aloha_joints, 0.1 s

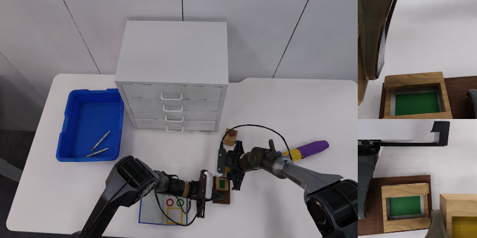R joints 23 102 -47 30 24 -88, 290 -124 81, 15 34 -93, 99 -11 12, 46. L joints -43 139 -54 57 -58 -7, 197 -101 28, -9 -90 -43, -99 10 -1, 0. Camera 1 7 1014, 46 4 -89, 2 -100 -4
[-0.758, 2.425, -0.949, 0.990, -1.019, -0.129, 0.00, 0.409, 1.779, -0.812, 0.529, 0.417, -1.537, 0.46]

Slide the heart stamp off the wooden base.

[-0.759, 2.449, -0.931, 0.997, -0.969, -0.135, 0.00, 0.256, 1.669, -0.803, 0.528, 0.443, -1.584, 0.01]
